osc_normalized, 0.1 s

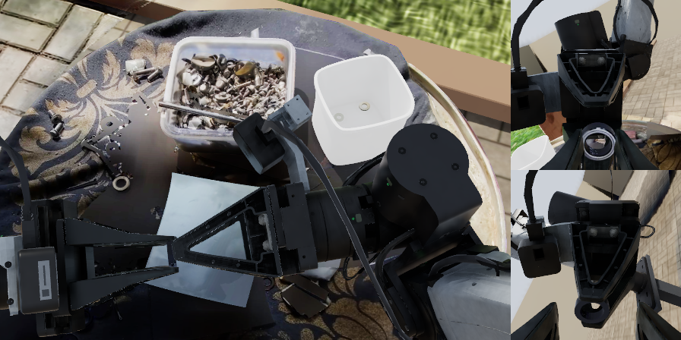R 230 19 207, -26 96 2, 36 12 -93, 50. L 222 45 209, 15 -98 10, -91 -18 -38, 21. Camera 14 -54 699, 51 5 -86, 8 -100 -1

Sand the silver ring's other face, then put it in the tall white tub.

[0.005, -0.003, -0.001, 0.000, 0.000, 0.000, -0.01, 0.000, -0.003, -0.001, 0.000, 0.000, 0.000, 0.67]
